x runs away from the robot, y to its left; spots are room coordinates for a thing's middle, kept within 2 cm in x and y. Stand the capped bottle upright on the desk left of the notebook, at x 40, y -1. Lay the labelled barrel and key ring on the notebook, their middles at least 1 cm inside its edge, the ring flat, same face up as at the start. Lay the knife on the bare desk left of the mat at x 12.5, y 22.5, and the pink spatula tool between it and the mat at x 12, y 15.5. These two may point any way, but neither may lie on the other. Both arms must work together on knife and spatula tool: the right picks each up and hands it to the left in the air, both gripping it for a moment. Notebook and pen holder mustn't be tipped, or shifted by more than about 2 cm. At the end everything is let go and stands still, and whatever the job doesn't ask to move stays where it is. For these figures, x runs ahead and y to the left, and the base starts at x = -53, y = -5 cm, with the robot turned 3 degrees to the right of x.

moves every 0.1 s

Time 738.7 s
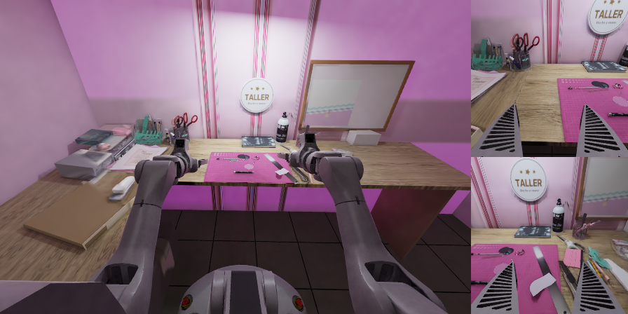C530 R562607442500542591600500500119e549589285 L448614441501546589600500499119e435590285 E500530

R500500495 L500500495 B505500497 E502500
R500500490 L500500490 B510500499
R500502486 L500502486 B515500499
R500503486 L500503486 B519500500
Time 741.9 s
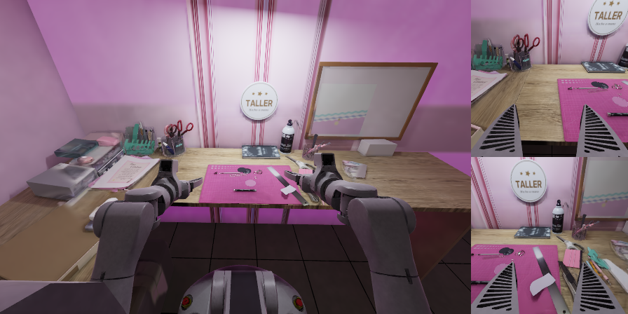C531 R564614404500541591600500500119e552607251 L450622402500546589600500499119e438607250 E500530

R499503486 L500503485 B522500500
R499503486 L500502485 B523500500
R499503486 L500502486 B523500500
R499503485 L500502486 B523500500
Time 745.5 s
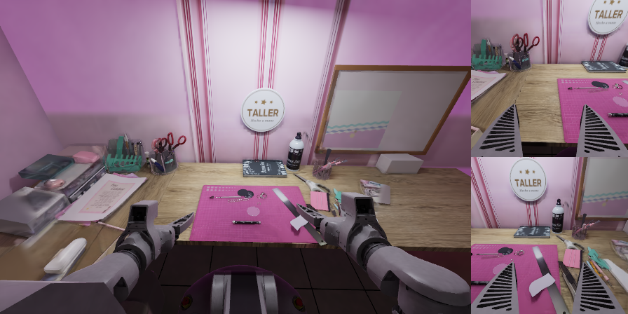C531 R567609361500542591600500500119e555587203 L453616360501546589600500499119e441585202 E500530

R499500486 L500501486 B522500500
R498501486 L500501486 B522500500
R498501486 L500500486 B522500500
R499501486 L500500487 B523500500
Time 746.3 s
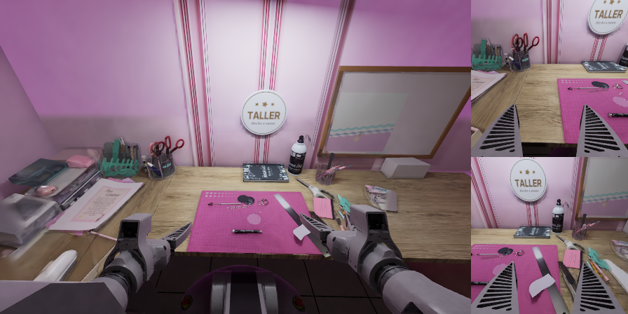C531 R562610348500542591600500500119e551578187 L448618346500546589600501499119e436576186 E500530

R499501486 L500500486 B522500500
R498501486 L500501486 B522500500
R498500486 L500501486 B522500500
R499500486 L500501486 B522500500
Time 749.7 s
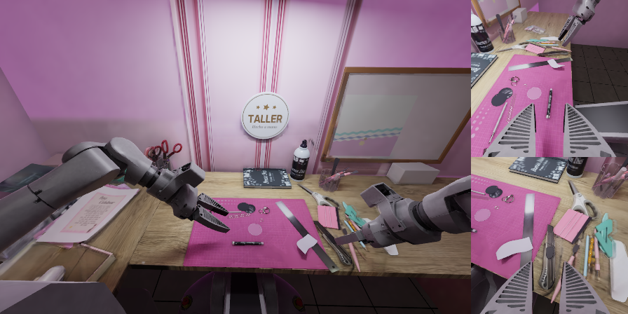C530 R585629346483588545594501534055e629562240 L494617351572569506511497401055e389557274 E500530

Re507483498 L503483521503510502500
Re508482499 L502490512502506501500
R499502499 L500493508
L499497503e498494501
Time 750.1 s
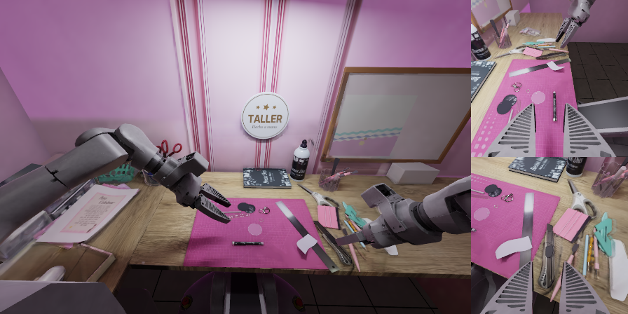C530 R586630345484588544594501534055e630558239 L495613355571570501502500400055e391553283 E500530

R500499502 L498499501
L498498503
L499498502
hold
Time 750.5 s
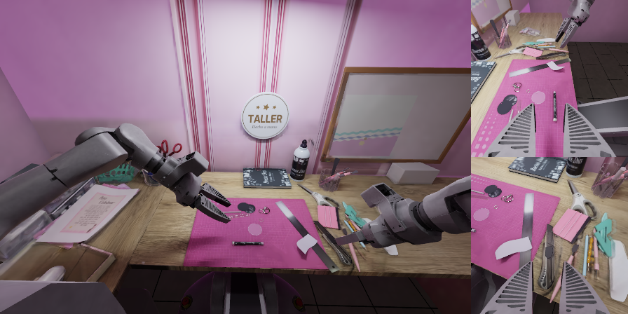C530 R586629346484588545594501534055e631558239 L495613356571570502502500400055e390552283 E500530

hold
hold
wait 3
R499510502
R498520505
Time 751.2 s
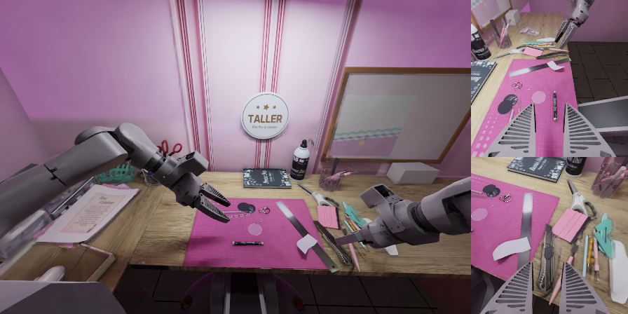C530 R586632346484588545594500534055e631558239 L495613356571570502502500400055e390551283 E500530

R496526506
R496526509
R497520507
R498512506
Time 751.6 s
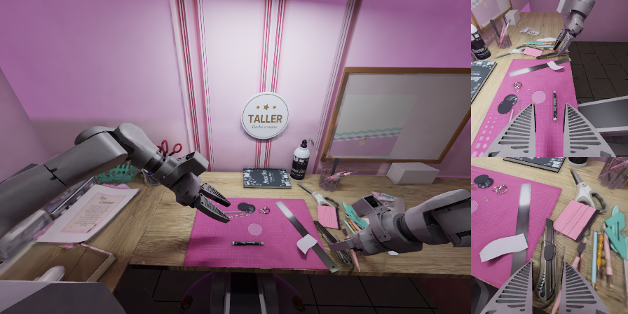C530 R585642348484588544594501534055e631558240 L495613356571570502502500400055e390551283 E500530

R499508504
R499505503e496510504
R499502501e496511503
hold
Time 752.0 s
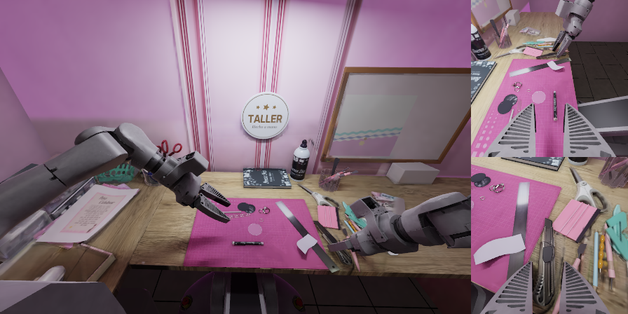C530 R585644350484588545594500533055e630560241 L495613356571570502502500400055e390551283 E500530

hold
R498501499
R498501498
R499501499
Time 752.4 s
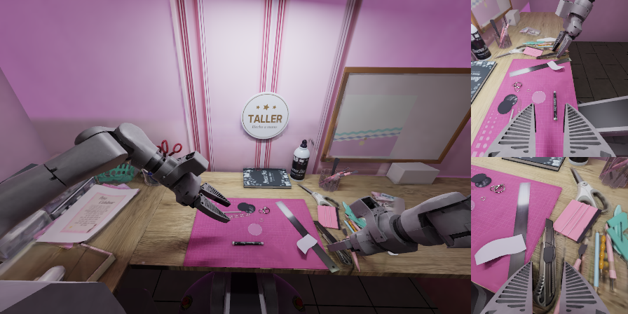C530 R584644350483588545594501534055e630560241 L495613356571570502502500400055e390551283 E500530

hold
hold
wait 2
R501500499500500499460
R501500500500500499460
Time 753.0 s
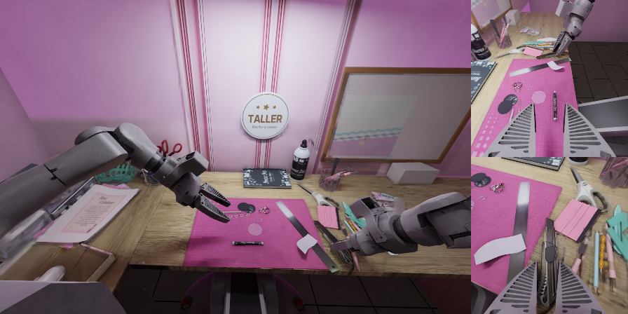C530 R585644350484588545594500534037e630560241 L495613356571570502502500400055e390551283 E500530

R499500499499500500463
R499500499499500500464
R500500499500500500464
R500500499500500500464
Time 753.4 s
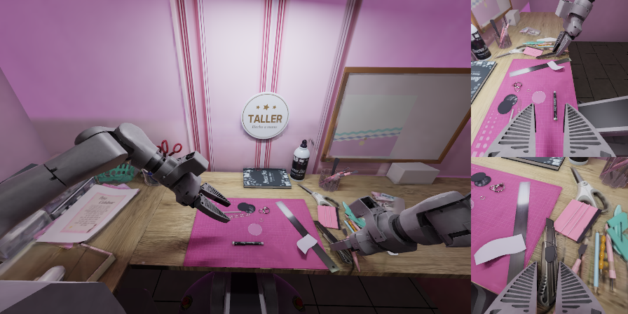C530 R584644350484588544594500534036e630560242 L495613356571570502502500400055e390551283 E500530

R499484499
R499469500
R482466503500490500490
R464470504500481500490 Le495484502
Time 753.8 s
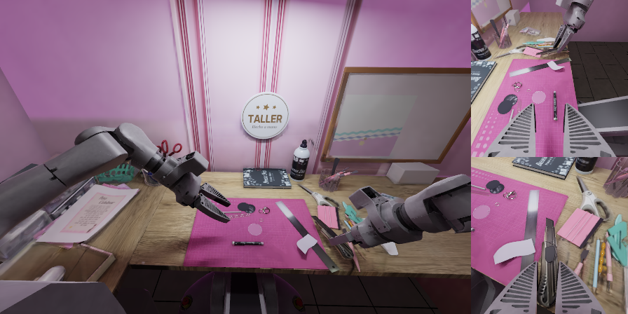C530 R579634349479589542591502542036e632556246 L496613355571570501502499400055e390551283 E500530

R456477508502476499490 Le494480502
R456485510502475498490e508465536 L495496506
R454487512502475499490e502483541
R457476524505476500490 L501502498
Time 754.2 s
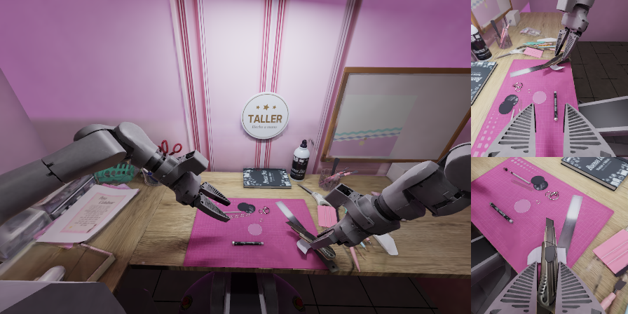C530 R563634346468590530574503568036e633549259 L495613356571571502502501400055e389547284 E500530

R449472527506473501490e484529548 L500502498e496486501
R440472525506470501490e478532554 Le496484502
R435471524505470502490e476522556 L497497504
R439471523505473502490
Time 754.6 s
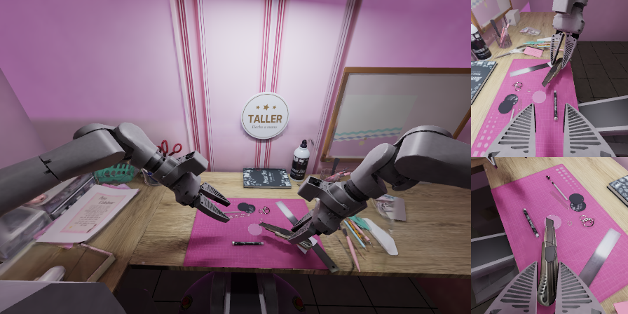C530 R545632349460590518547503588036e627557274 L495613356571571502502501400055e388544284 E500530

R447475522504475502490
R447478518503475502490
R451480517503478502490 Le498489501
R455482514503479502490 Le498489501
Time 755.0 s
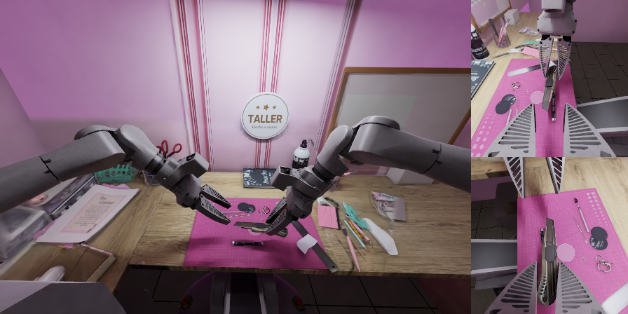C530 R527627353455589505515502599036e618558291 L495614355571570501502499400055e388543285 E500530

R465486510503484502490 L510509503
R473488509503488502490 L525523499
R486494505501494501490 L528529497
R494496503 L525526498
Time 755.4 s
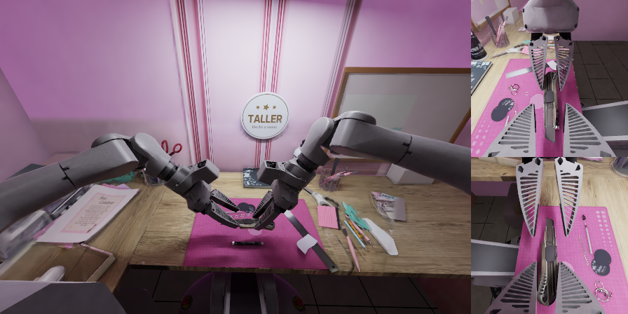C530 R517624356453588499499501600036e612557299 L502619356571570502502501400055e391546288 E500530

R499498502 L514516498
Re502494502 L505507498
R499498501e501494502 L500504499
R500496503 L499504499
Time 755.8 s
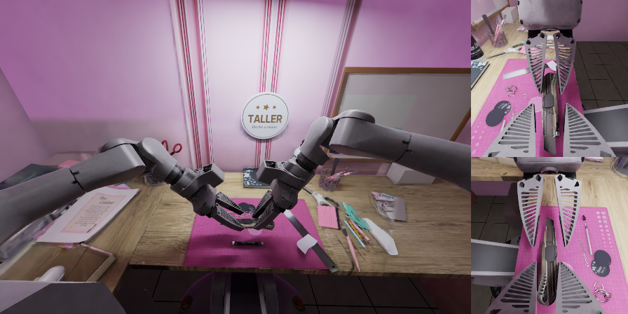C530 R516624356453588498498501600036e613556300 L506622356571570502502501400055e393549289 E500530

L499504499
L499504499
hold
hold
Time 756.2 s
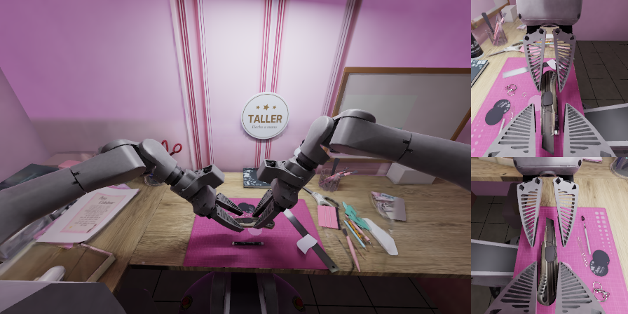C530 R517624356453588499498500600036e613556299 L506623356571571502502501400055e393549290 E500530

hold
hold
hold
hold
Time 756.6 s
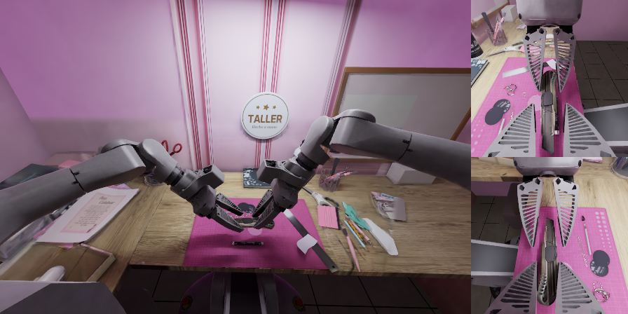C530 R516624356453588499498500600036e613556300 L506624356571571502502500400055e393549290 E500530

L500499499500500500460
L500499499499500500460
L501499499499500500464
L501499499499500500472
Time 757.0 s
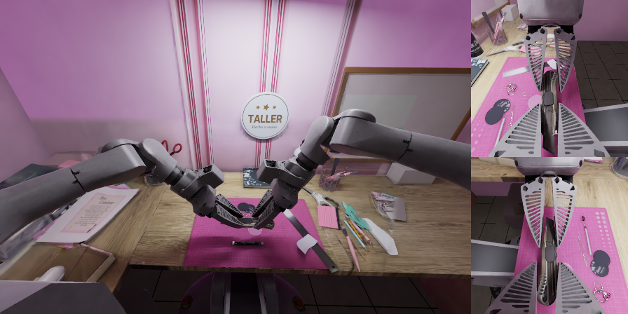C530 R516624356453588499498501600036e613556300 L505624356571571502503500400029e393549290 E500530

L501499499500500500472
L500499499500500500472
R500500500501500500514
R500499500501500500514
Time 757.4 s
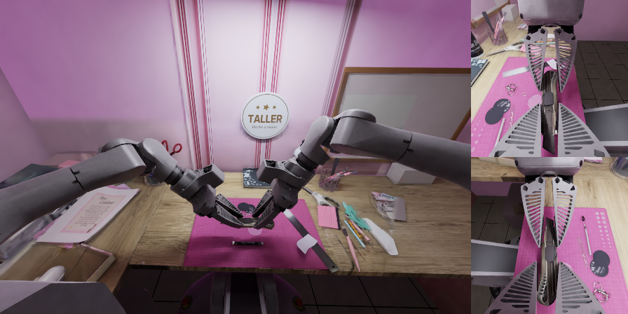C530 R516623356453588499498500600041e613555299 L505623356571571502503500400029e393549290 E500530

R508487500500501500513
R516475499500502500505
R529478497500511499500 L489502501500495500490
R538489493500520499500 L479503501500489500490
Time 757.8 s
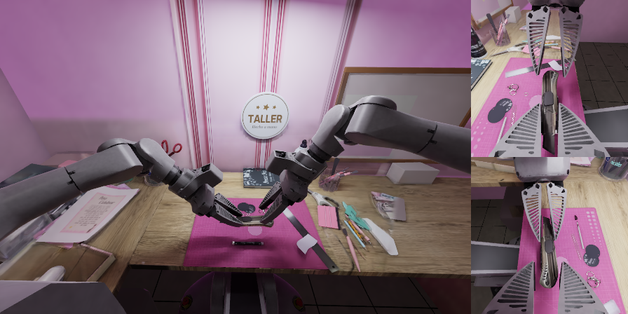C530 R523615356452588505508499600048e618552295 L504622357571570505507500400029e391547287 E500530

R542504488499524499500 L465508500500482501490
R542513484498524499500e525497461 L456511498499479502490
R541517482498524498500e522496461 L449516496498477502490
R542515486499524498500 L448517495498477502490
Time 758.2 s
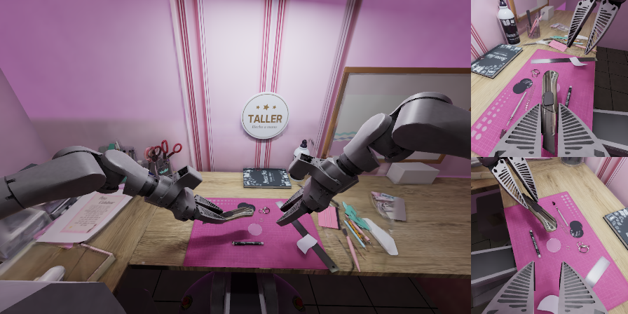C530 R538616354456587522542499591048e627550281 L488622360567569527537501407029e383538271 E500530

R541518483498524498500 L448518493498477502490
R541519481497524498500 L449518493498477502490e496467463
R540517483498524499500 L449521491497478502490e496504453
R541515485498524499500 L446526486495474500490e494538439
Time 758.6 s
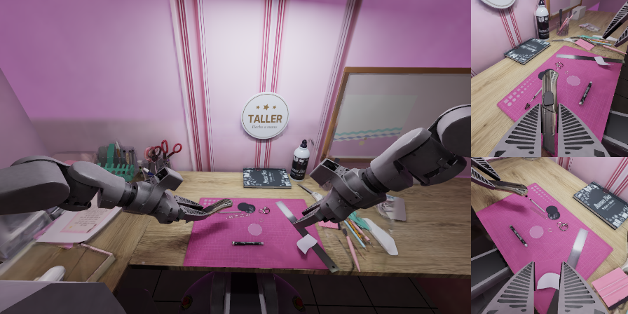C530 R552617353465587536568497573048e633545266 L472621363557568546560504420029e381529258 E500530

R540523476496525499500 L435530484494469500490e497550430
R543528470495528500500e493542454 L432532482494468500490e501548433
R547528468494532501500e490550450 L445526484495472499490
R549530465493532501500e490541448 L454513493498475499490
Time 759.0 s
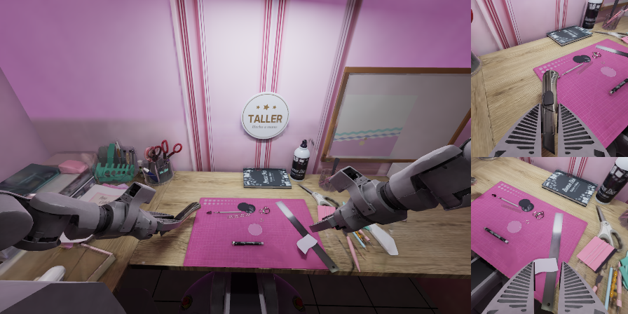C530 R567620349479587545589498546048e632554253 L448628361535571562587501450029e381545237 E500530

R543525470495529501500e493524452 L454510498499476499490
R534518477497525501500 L454512499500477499490
R531515480498524501500 L464522500500482500490
R532511484499524501500 L475531499500487500490e512525489
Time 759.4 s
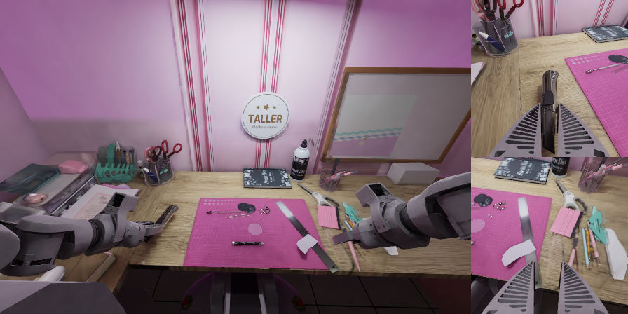C530 R583626342496588548599499510048e630559238 L433636360517571568597500476029e385554228 E500530

R528509487500522502500e507476472 L486527502500493500490e509518494
R526512484498519501500 L493518504501497500490
R519513484497514500500 L496510504
R514510487498511500500 L498506502
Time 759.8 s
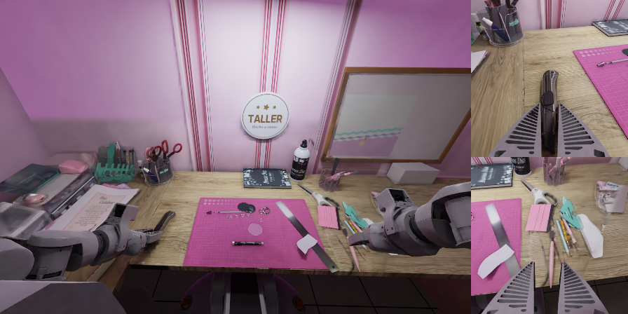C530 R593628340508588548599500484048e632550231 L431643360514571569598500480029e387558227 E500530

R504507490498505500500 L498502501
R500505493 L498501501
R498501497 L498500501
L498500501
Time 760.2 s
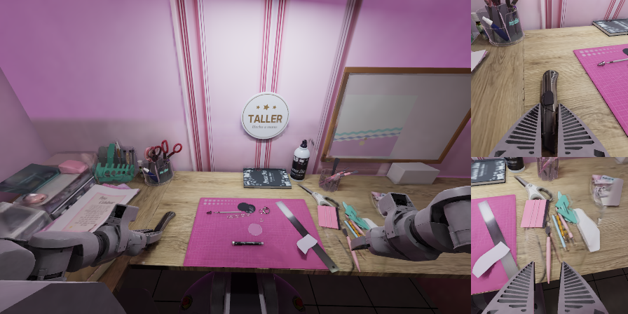C530 R594630337509588546598499482048e633547231 L431643360514571569598500480029e387558227 E500530

L498500501
L498500501
hold
hold
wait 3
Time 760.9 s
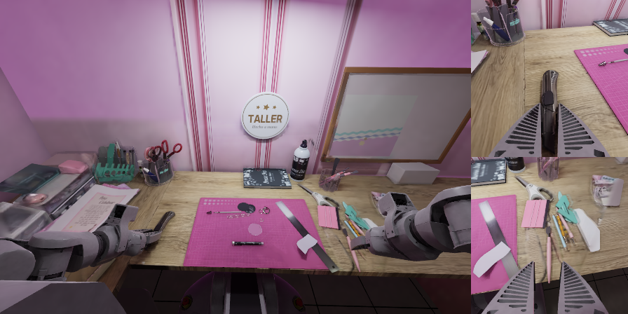C530 R594629337509588546598500482048e633547231 L430644361514571569598500480029e387558227 E500530

R501510502501500500485 L500499500500500500517
R502521504501501500485 L500499500500500500517
R502528505500501500492 L499485496500500500516
R503528508 L498471492
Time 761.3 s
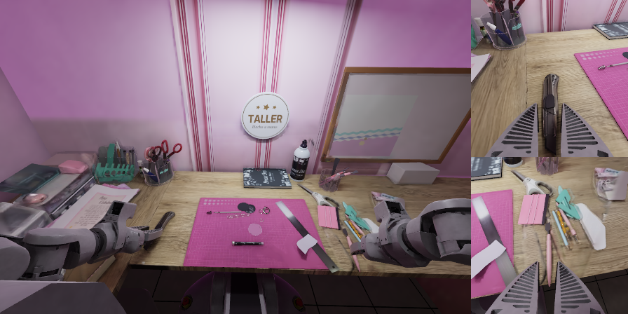C530 R594638339509588546598500481032e634546232 L429639361514570570598501480044e387557226 E500530

R503522507500501500500 L500473488
R503515506 L501478487
R502508506 L501489491
R501505505 L501499495
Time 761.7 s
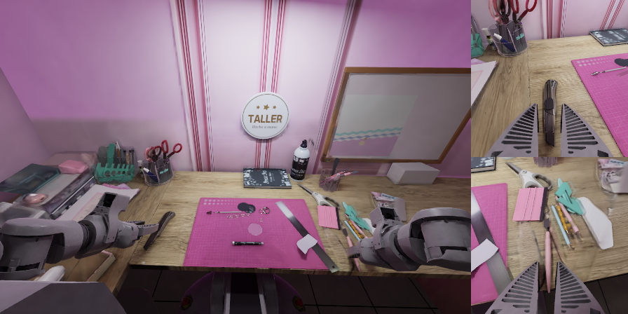C530 R595644340509589545598500480032e634545235 L429631358514570570598501480044e387555222 E500530

R501503503 L501502497
R501501502e499505498 L501501497
Re499505497 L501501497
R502498503 L500501498
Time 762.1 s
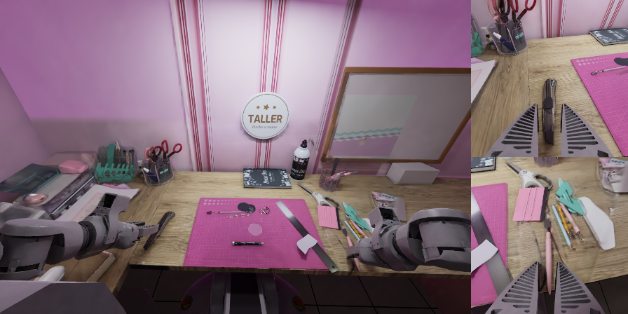C530 R594644341509588546598501480032e634546236 L430631357514571570598501480044e387555222 E500530

R502499501
hold
hold
hold
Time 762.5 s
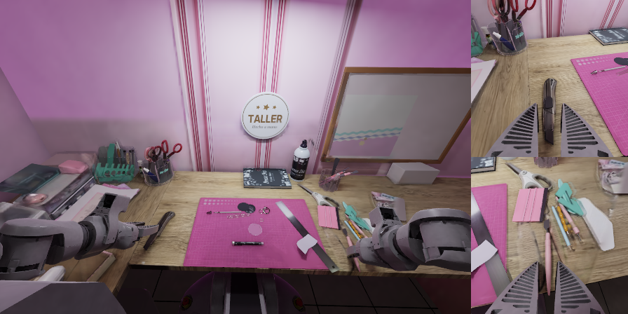C530 R595644341509588546598500480032e634546235 L430631357514571569598500480044e387555222 E500530

hold
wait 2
R500500500500500500468
R500500500500500500468
R500500500500500500486
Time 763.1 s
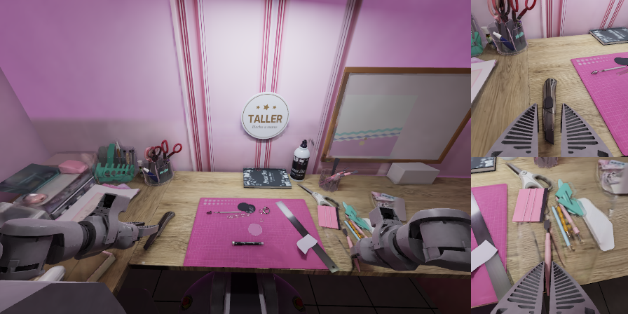C530 R595644341509588546598500480009e634547235 L429631357514571569598500480044e387555222 E500530

R500500500500500500491
R500500500500500500491
R500500500500500500491
R499485500
R499469500
R483466503501490500491
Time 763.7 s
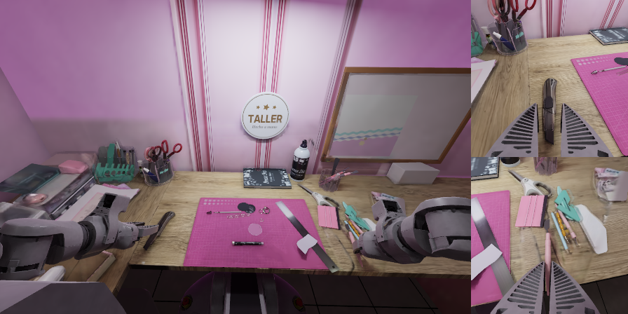C530 R595638341510588546598500480009e634547235 L429631357514571569598500480044e387555222 E500530

R469471505500481500491
R461482506500476501491
R460491508500475501491
R463494509500475500491 L510498500500505500500
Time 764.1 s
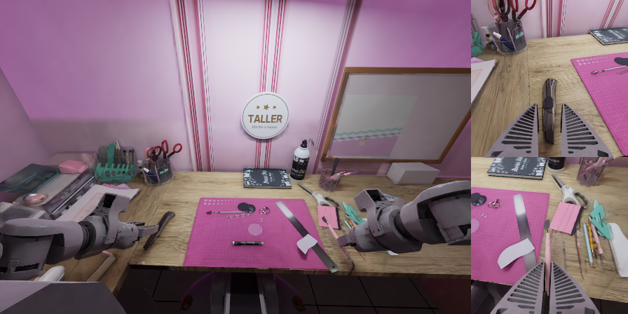C530 R579631343492588546599501515009e634545241 L430631357515571569598500479044e386554223 E500530

R462493510501475499491 L519495500500511500500
R462493510501475499491e500490531 L529491500500517500500
R461494509500475500491e499502534 L536489500501521500500
R463488516502475500491 L539488501501524500500
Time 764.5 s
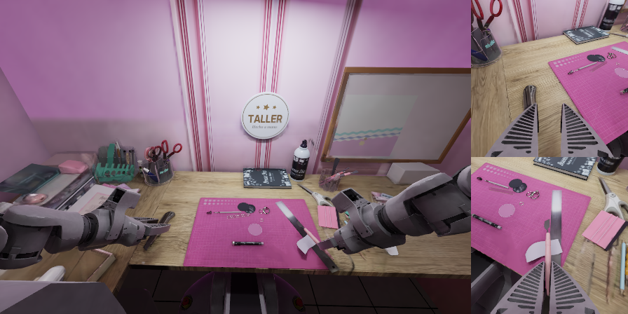C530 R565633342479590539590502545009e635544251 L443628357532571563590499455044e383547229 E500530

R459479526505473500491e496519545 L540488500500524500500
R452475528505468500491e488535553 L540487501501524501500
R444473529505464500491e480543561 L541486502501524501500
R436472529505460501491e475540569 L540486503501524501500e497483540
